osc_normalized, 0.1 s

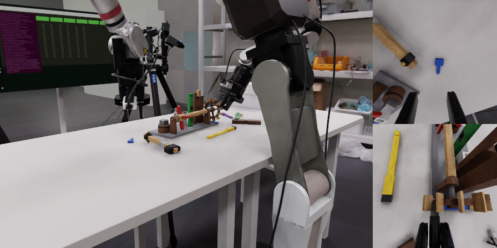R 256 -185 77, 13 57 -81, 96 12 24, 15. L 297 261 99, 12 -10 -99, 62 79 -1, 39. Camera -592 821 316, 72 -66 -24, -68 -74 0

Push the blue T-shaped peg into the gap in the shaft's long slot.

[0.000, 0.000, 0.000, 0.000, 0.000, 0.000, 0.79, 0.006, 0.005, -0.103, -0.045, -0.042, -0.068, 0.07]
